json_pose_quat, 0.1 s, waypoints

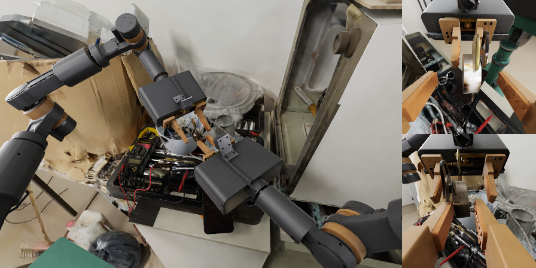R 419 153 203, 53 85 -3, 85 -53 0, 18. L 438 186 209, -45 -74 -50, -85 52 1, 56. Base. Head 24 44. Camera 140 23 506, 66 34 -67, 39 -92 -7
{"right": {"position": [0.419, 0.153, 0.203], "rotation": [0.337, -0.628, -0.348, -0.608], "gripper": 0.018}, "left": {"position": [0.438, 0.186, 0.209], "rotation": [0.438, 0.425, -0.754, 0.243], "gripper": 0.056}, "base": [0.000, 0.000, 0.000], "head": [0.420, 0.759]}

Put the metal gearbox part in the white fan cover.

{"right": {"position": [0.419, 0.152, 0.203], "rotation": [0.337, -0.629, -0.348, -0.607], "gripper": 0.013}, "left": {"position": [0.438, 0.185, 0.209], "rotation": [0.438, 0.426, -0.754, 0.239], "gripper": 0.044}, "base": [0.000, 0.000, 0.001], "head": [0.416, 0.758]}
